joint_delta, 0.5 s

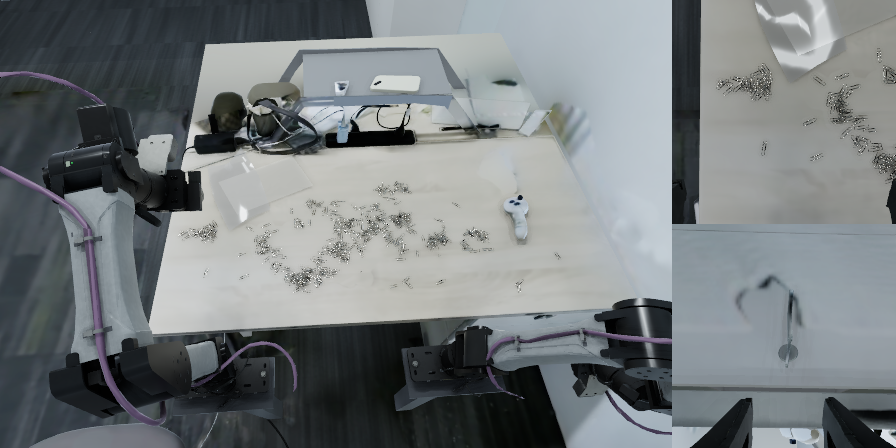R joints -106 123 62 -43 -42 68, 33 -555 -3, 70 0 -72, -1 100 -1, 31. L joints 12 74 90 -78 6 11, 275 290 321, 49 -1 -87, -1 -100 1, 90. Camera -135 16 867, 52 -3 -85, -7 -100 0

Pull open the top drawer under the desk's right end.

R502501498495498507499
